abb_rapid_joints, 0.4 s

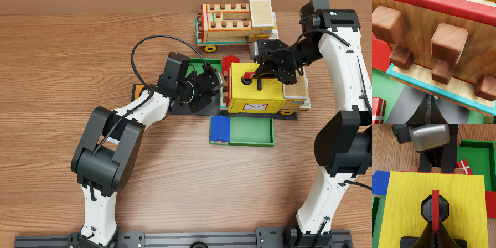R joints -1 123 116 -85 -38 -91, 411 -160 184, 1 62 -78, 100 -2 -1, 4. L joints -24 121 73 2 38 32, 416 -59 71, 24 -78 -57, -96 -29 0, 0. Camera 18 44 908, 34 -2 -94, -3 -100 1
T_ROB_R: MoveAbsJ [-1.3,123.3,116.0,-84.6,-38.3,-91.1], vmax, fine, tool0;
T_ROB_R: g_MoveTo 4.3;
T_ROB_L: MoveAbsJ [-24.4,121.4,72.8,1.8,37.6,32.5], vmax, fine, tool0;
T_ROB_L: g_MoveTo 0.0;

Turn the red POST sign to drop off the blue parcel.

T_ROB_R: MoveAbsJ [-1.2,116.3,104.3,-73.5,-37.9,-80.8], vmax, fine, tool0;
T_ROB_R: g_MoveTo 0.0;
